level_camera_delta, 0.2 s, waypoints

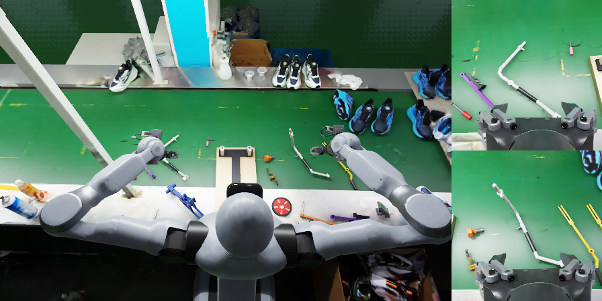R 454 1048 660, 6 89 46, 100 -6 -2, 90. L -301 1060 654, -3 89 46, 100 5 -4, 90. Camera 1330, -1 84 54, 100 1 0

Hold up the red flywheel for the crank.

R520503497493501497500 L473499507494497504500
